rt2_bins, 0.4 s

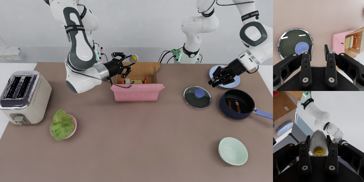R 385 -53 248, -65 74 -17, -63 -41 66, 40. L 494 377 192, 13 -61 -78, -4 -79 61, 32. Camera 1052 -32 900, -58 1 -81, 0 100 2

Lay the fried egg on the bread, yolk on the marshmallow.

0 120 124 128 138 99 151 255 136 171 120 165 130 125 162
